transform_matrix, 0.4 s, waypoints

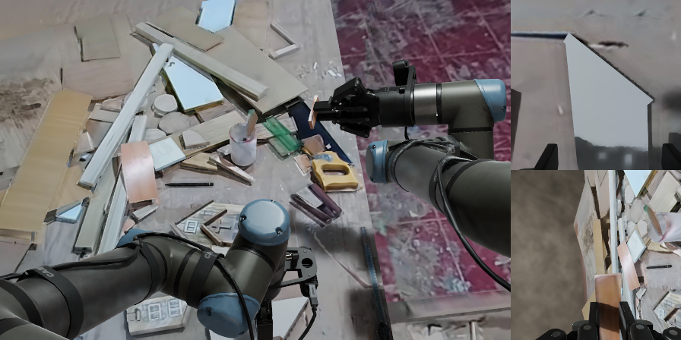R 638 -131 274, 25 92 -31, -8 -30 -95, 21. L 327 -10 45, -1 0 -100, -100 -10 1, 87. Camera -113 3 990, 64 -1 -77, -1 -100 0
right matrix: 0.965 -0.077 0.250 0.638 -0.262 -0.300 0.917 -0.131 0.004 -0.951 -0.310 0.274; gripper: 0.021
left matrix: 0.099 -0.995 -0.005 0.327 -0.995 -0.099 -0.004 -0.010 0.003 0.005 -1.000 0.045; gripper: 0.087

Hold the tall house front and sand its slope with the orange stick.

right matrix: 0.965 -0.076 0.250 0.638 -0.262 -0.300 0.917 -0.132 0.005 -0.951 -0.310 0.274; gripper: 0.000
left matrix: 0.097 -0.995 -0.005 0.324 -0.995 -0.097 -0.001 -0.015 0.001 0.005 -1.000 0.009
